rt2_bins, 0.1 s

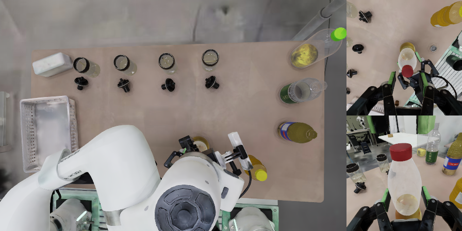R 341 -190 142, 82 -52 -23, -53 -84 -1, 65. L 342 -193 261, 2 -2 -100, -91 -42 0, 49. Camera 449 -206 852, 1 14 -99, 0 -99 -14

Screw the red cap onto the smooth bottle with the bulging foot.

0 128 128 128 128 128 128 179 128 129 133 128 128 128 102
